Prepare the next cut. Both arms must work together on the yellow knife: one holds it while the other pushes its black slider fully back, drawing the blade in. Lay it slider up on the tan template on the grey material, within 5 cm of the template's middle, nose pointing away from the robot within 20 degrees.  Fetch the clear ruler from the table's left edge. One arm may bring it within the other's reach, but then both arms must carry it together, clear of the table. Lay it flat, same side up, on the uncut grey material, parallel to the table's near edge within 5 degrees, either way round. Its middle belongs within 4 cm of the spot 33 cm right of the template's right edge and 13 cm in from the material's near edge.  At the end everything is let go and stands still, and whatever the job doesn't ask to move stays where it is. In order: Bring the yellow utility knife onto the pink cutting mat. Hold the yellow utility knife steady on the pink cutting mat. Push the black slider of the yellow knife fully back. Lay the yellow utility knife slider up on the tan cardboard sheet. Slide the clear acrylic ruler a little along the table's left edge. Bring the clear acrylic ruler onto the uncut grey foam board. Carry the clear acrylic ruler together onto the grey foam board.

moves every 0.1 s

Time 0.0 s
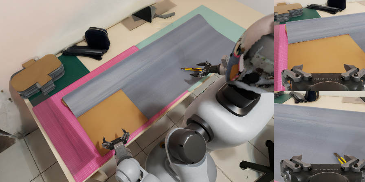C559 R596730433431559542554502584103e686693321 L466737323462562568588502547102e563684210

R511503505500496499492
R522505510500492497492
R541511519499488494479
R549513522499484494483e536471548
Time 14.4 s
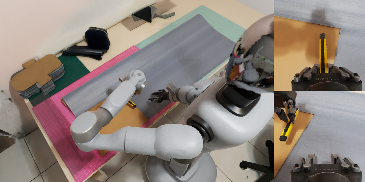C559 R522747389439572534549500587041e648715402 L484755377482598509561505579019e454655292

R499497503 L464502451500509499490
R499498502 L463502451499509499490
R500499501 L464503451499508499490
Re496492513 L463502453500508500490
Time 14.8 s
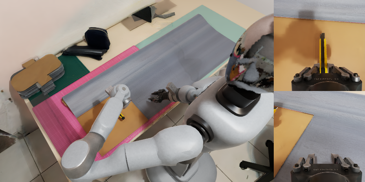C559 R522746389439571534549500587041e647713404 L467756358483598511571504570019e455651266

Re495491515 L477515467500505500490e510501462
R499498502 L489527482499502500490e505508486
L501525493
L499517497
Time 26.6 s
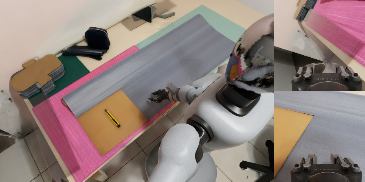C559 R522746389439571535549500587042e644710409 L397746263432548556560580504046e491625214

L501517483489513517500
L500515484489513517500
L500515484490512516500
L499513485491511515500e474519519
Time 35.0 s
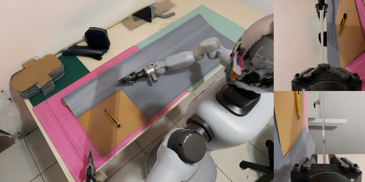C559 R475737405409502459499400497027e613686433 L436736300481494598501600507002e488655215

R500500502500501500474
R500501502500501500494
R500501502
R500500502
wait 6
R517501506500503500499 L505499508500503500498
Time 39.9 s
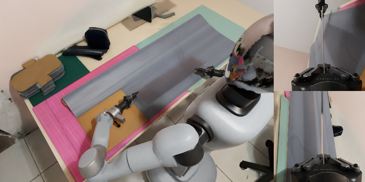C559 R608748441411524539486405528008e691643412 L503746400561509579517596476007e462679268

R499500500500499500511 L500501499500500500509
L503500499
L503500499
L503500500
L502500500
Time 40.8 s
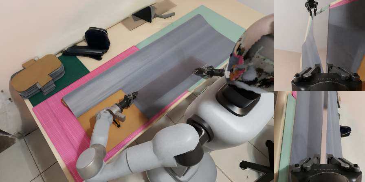C559 R608750441414535536474408527019e692638410 L503749401560523577503595469018e460675268

R497504501500497486512 L501507502493504515515e492481504
R496504500500497486508 L501508503493504516509e492481506
R496504501500497486507 L502509502493503517508
R496506499500497487500 L502510500493503516505
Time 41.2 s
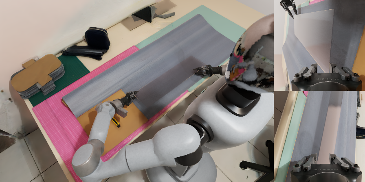C559 R607753441422553533453416526030e693631407 L502754402555544570479589460031e458669269

R496505499501498488500 L503509500493503513500
R496506498500498489500 L501509501494503512500
R496504498500498492500 L502508501496503510500
R497503500500498494500 L502506500497503509500
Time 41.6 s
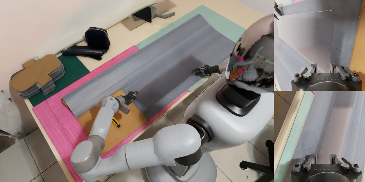C559 R606756441429564531442423525031e693629406 L502757402550557565465582455033e457667272

R503501497500499496500 L498504495498501505500
R508499496 L494500492
R512500493 L490501488
R515502492 L490501488
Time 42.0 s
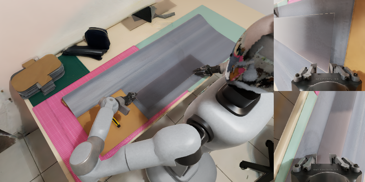C559 R609756439431565531439424524031e694626405 L500758399548560564461580454033e457665269

R517498492 L490498488
R518493492 L489495487
R521484490 L486485484e500484485
R523478488 L484476482e500480481
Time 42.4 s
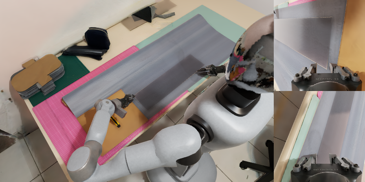C559 R616751437431565531439424524031e693620402 L495754393548560564461580454033e457661264

R524476488e493466491 L484473482
R522477489e490467492 L485475482
R517483490 L488480486
R513487493 L490484491
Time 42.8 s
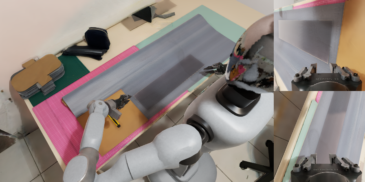C559 R622742434431565531439424524031e691609398 L490745387548560564461580454033e458656256

R507494494 L495493495
R504499497 L497498498
R501501497
R501501497
R501501498
R501501498
R501501498
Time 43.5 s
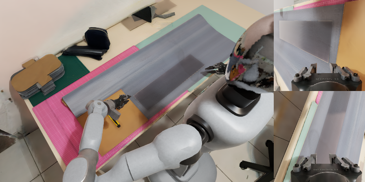C559 R624741433431566531439425524031e691607397 L489743386548560564461580454033e459655255

hold
hold
hold
hold
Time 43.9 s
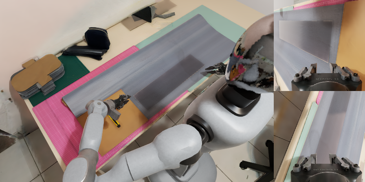C559 R624741432431566531439425524031e691607397 L489743386548560564461580454033e459655255

hold
hold
hold
hold
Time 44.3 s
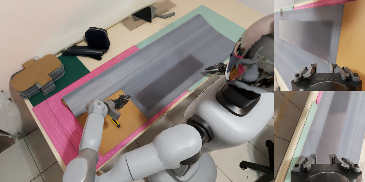C559 R624741432431566531439425524031e691607397 L489743386548560564461580454033e459655255

hold
hold
hold
hold
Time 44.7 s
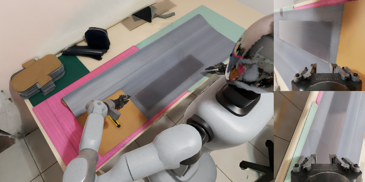C559 R624741432431566531439425524031e691607397 L489743386548560564461580454033e459655255

done
